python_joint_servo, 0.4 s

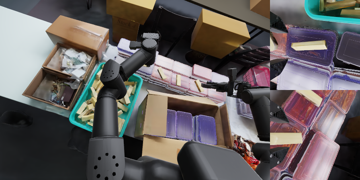R joints -67 -50 59 -72 -52 58 30, 627 -310 184, 41 36 -84, 55 -83 -9, 55. L joints -72 19 -60 -56 164 -35 80, 636 156 198, 13 -22 -97, 99 12 11, 60. Camera 100 232 916, 37 -5 -93, 28 -95 16
right.servo_j([-1.175, -0.866, 1.037, -1.249, -0.904, 1.010, 0.528])
right.gripper.move(0.055)
left.servo_j([-1.258, 0.330, -1.053, -0.972, 2.859, -0.605, 1.393])
left.gripper.move(0.060)

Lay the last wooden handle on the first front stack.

finish()
